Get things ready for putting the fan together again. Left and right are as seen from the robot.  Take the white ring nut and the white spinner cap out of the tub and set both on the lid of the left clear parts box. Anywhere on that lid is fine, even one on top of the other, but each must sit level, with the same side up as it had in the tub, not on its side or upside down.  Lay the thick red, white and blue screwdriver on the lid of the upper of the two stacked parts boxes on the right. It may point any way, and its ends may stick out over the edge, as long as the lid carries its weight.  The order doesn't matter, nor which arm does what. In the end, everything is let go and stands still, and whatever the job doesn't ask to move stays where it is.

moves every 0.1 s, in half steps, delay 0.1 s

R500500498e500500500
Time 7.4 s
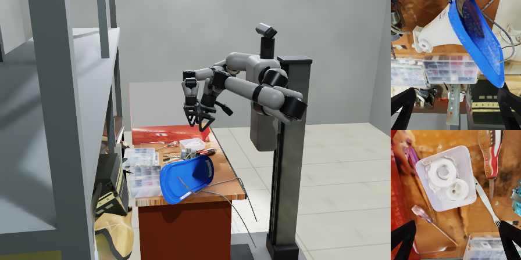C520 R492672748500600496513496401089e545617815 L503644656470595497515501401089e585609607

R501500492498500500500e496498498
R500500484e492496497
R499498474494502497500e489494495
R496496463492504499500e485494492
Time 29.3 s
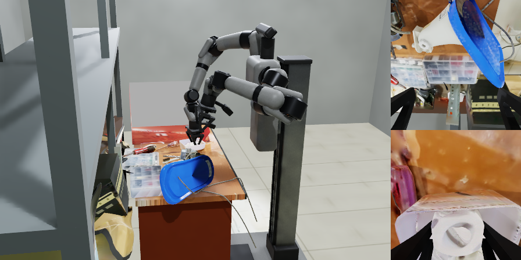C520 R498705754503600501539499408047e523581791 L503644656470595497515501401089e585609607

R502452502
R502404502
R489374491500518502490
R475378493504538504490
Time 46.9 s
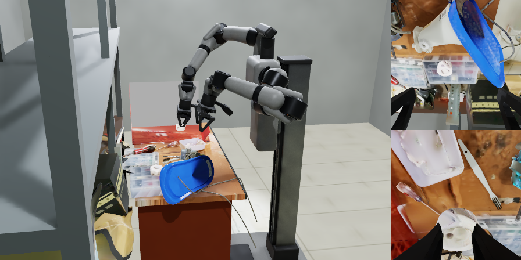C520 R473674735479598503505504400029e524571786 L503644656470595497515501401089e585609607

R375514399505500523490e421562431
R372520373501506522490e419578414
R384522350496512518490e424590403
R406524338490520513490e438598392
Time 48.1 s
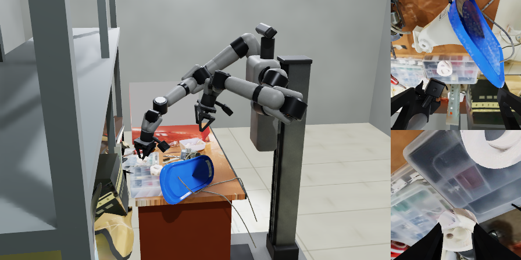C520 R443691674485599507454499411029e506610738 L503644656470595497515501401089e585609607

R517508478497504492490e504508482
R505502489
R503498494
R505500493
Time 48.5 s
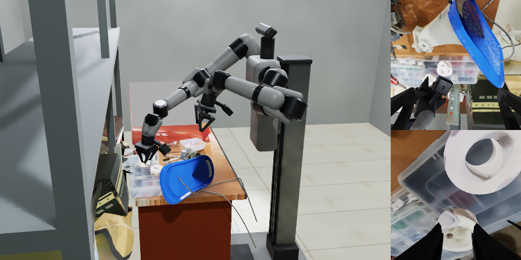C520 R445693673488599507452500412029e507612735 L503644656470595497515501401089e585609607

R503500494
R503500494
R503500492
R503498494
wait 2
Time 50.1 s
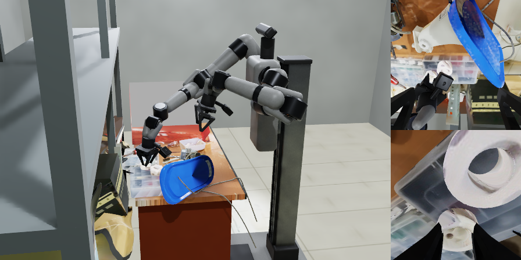C520 R446696672489599508451501413029e507613733 L503644656470595497515501401089e585609607

R498508496
R500510498
R502512498
R500500500
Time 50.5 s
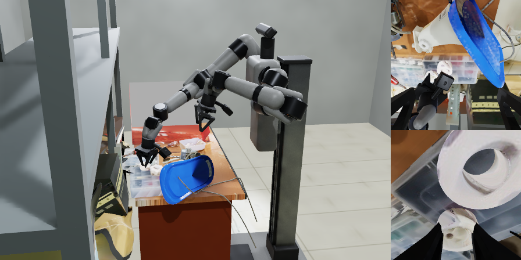C520 R445696672488599507452500412029e508613732 L503644656470595497515501401089e585609607

R500500500
hold
hold
hold
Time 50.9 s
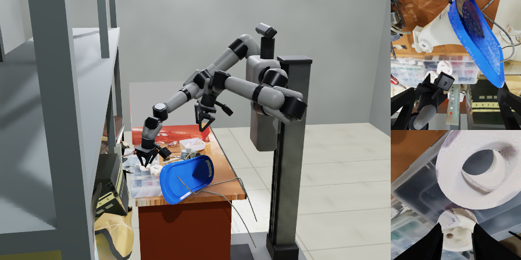C520 R445696672488599507452500412029e508612731 L503644656470595497515501401089e585609607

R500502502500500500533
R500500502500500500533
R498500502500500502529
R500500502500500502508
R498502502
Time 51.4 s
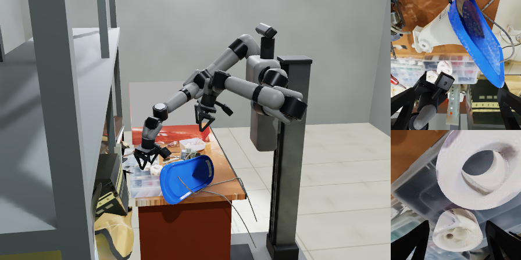C520 R446696671488599506453500412060e508613731 L503644656470595497515501401089e585609607

R498500504
R495502507
R495462506
R497424506
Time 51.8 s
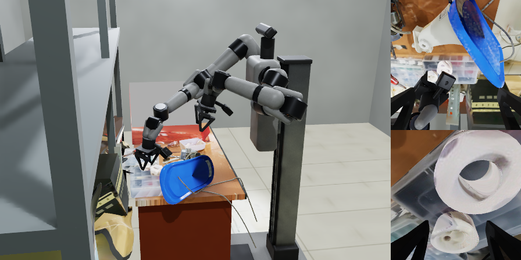C520 R447692669489599505453499412060e507610736 L503644656470595497515501401089e585609607

R509396527
R520394553
R533410582506504499500
R534420592506506501500
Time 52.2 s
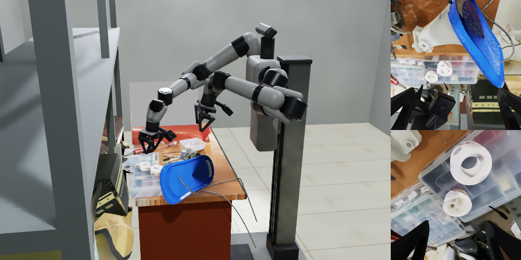C520 R452673673488599503454497411060e505604747 L503644656470595497515501401089e585609607

R518456569506504501500e503448563
R502488536e502468520
R492502515
R495504509
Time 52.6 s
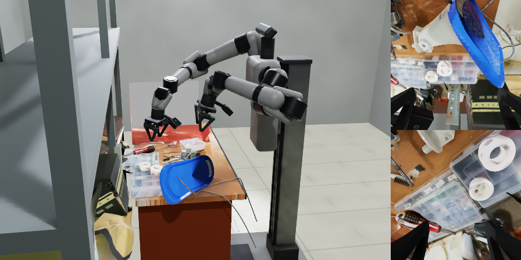C520 R455666680488599506453499411060e504597757 L503644656470595497515501401089e585609607

R495504509
R497504510
R497504508
R497502506
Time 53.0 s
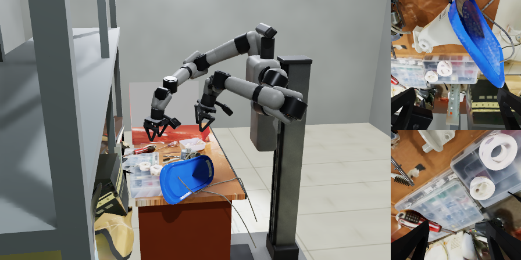C520 R455667681488599506453500412060e504597757 L503644656470595497515501401089e585609607

hold
hold
hold
hold
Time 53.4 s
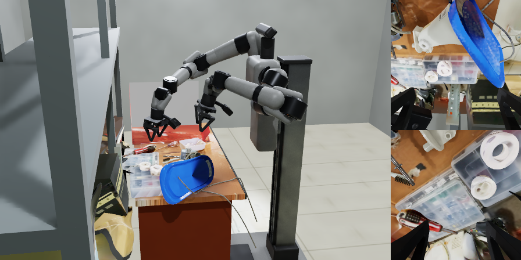C520 R455667681488599506453500412060e504597757 L503644656470595497515501401089e585609607

hold
hold
hold
hold
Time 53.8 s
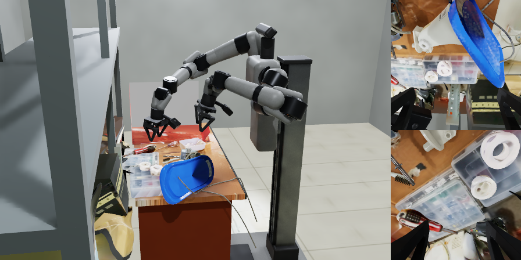C520 R455667682488599506453500412060e504597757 L503644656470595497515501401089e585609607

hold
hold
hold
hold
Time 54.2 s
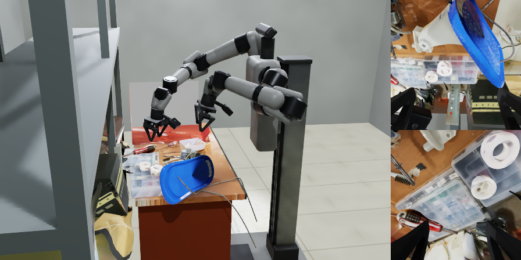C520 R455667682488599506453500412060e504597757 L503644656470595497515501401089e585609607

done
